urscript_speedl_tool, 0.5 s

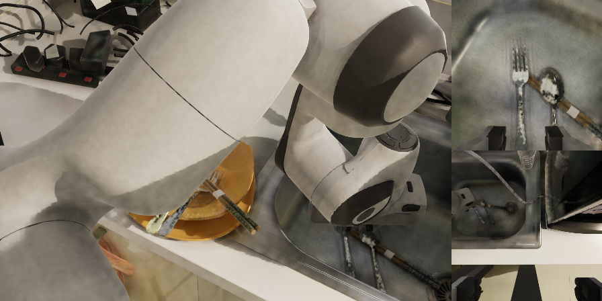R 451 379 259, 1 100 5, 86 1 -51, 78. L 260 839 572, 2 99 10, 100 -1 -3, 32. Camera 733, 1 74 67, 100 -1 0

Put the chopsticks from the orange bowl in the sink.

speedl(in_tool([0.000, 0.000, 0.000, 0.00, 0.00, 0.00]), a=5) # right
rq_move(0) # right
speedl(in_tool([0.015, -0.047, -0.190, 0.00, -0.01, -0.01]), a=5) # left
rq_move(150) # left
